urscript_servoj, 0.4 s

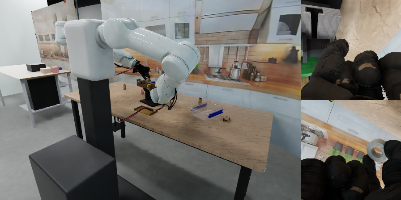R joints -86 -16 29 -115 -48 43 -35, 404 -226 172, 58 36 -73, -78 0 -62, 27, tips -8 -130 193, -11 -169 192, 6 -121 124, 17 -127 123, 27 -118 106. L joints 10 -55 18 -61 39 -36 20, 534 73 165, -14 -30 -94, 52 -83 19, 0, tips 14 133 187, -3 142 192, 3 115 136, 20 117 137, 34 114 113. Camera -528 -766 485, 75 57 -34, 60 -80 0
servoj([-1.4964, -0.2854, 0.4986, -2.0024, -0.8314, 0.7575, -0.6027]) # right
rq_move(181) # right
set_thumb([-0.008, -0.130, 0.193]) # right
set_index([-0.011, -0.169, 0.192]) # right
set_middle([0.006, -0.121, 0.124]) # right
set_ring([0.017, -0.127, 0.123]) # right
set_little([0.027, -0.118, 0.106]) # right
servoj([0.1816, -0.9595, 0.3214, -1.0681, 0.6891, -0.6296, 0.3406]) # left
rq_move(255) # left
set_thumb([0.014, 0.133, 0.187]) # left
set_index([-0.003, 0.142, 0.192]) # left
set_middle([0.003, 0.115, 0.136]) # left
set_ring([0.020, 0.117, 0.137]) # left
set_little([0.034, 0.114, 0.113]) # left

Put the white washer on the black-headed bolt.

servoj([-1.4281, -0.2347, 0.3938, -2.1196, -1.3007, 0.8562, -0.2646]) # right
rq_move(255) # right
set_index([-0.011, -0.170, 0.192]) # right
set_middle([0.006, -0.121, 0.123]) # right
set_thumb([0.014, 0.132, 0.187]) # left
set_little([0.033, 0.114, 0.113]) # left
